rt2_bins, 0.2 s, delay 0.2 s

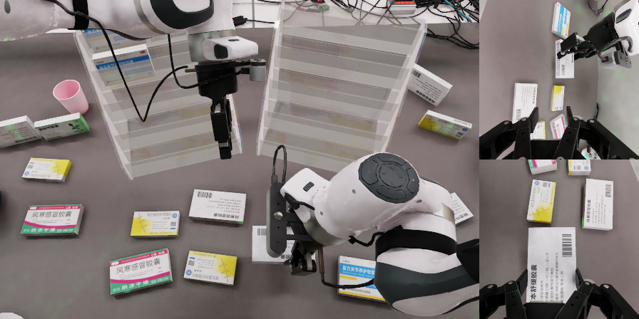R 191 -75 94, 6 26 -96, 100 -3 5, 74. L 348 50 220, -64 -8 -76, -76 0 64, 50. Camera -23 2 799, 52 3 -86, 0 -100 -4

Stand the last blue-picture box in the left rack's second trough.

0 140 141 136 128 103 130 70 128 128 128 128 128 128 111
